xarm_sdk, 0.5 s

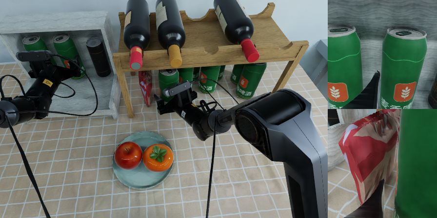R 511 -82 48, 88 40 -27, 41 -91 0, 81. L 582 249 177, 99 -10 -12, -10 -99 3, 89. Camera 13 -37 595, 62 -4 -79, -10 -99 -3
right.set_servo_cartesian([510.7, -81.5, 48.5, -179.1, -74.4, 23.4])
right.set_gripper_position(689)
left.set_servo_cartesian([582.2, 249.3, 176.9, 167.6, -82.7, 6.7])
left.set_gripper_position(757)

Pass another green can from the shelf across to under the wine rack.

right.set_servo_cartesian([508.8, -82.6, 43.1, -178.3, -73.9, 21.6])
right.set_gripper_position(701)
left.set_servo_cartesian([589.7, 256.9, 177.6, 170.8, -82.8, 4.7])
left.set_gripper_position(751)
